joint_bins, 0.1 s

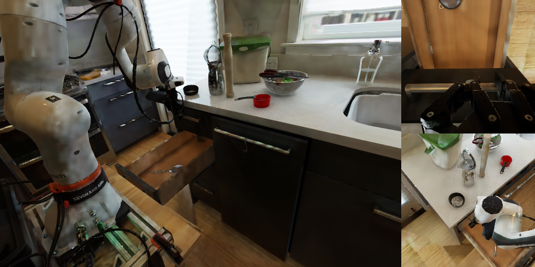R joints 9 20 10 -131 -19 158 36, 535 189 -73, 16 -1 -99, 1 100 -1, 27. Camera -64 -567 365, 61 61 -51, 65 -75 -13

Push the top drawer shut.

128 129 128 130 128 127 127 78
